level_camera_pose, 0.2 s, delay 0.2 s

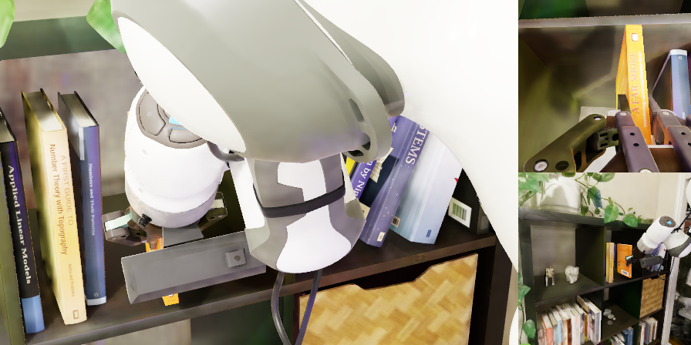R -113 414 830, -16 67 73, -95 8 -29, 18. Camera 532, 0 37 93, 100 0 0
R472603458484567573405508471018

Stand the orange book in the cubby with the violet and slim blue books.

R485599450477567571407506464000
